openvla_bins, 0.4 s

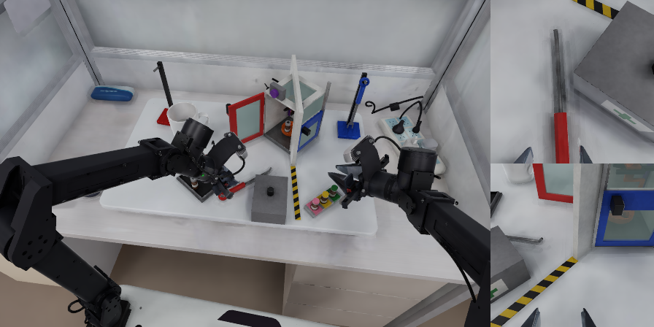R 217 20 743, -62 -23 75, 72 -55 42, 28. L -36 37 796, 56 24 79, 51 66 -56, 30. Camera 710, -2 -62 -78

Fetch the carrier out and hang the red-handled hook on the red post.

128 128 128 128 128 128 81 130 132 129 127 125 127 87
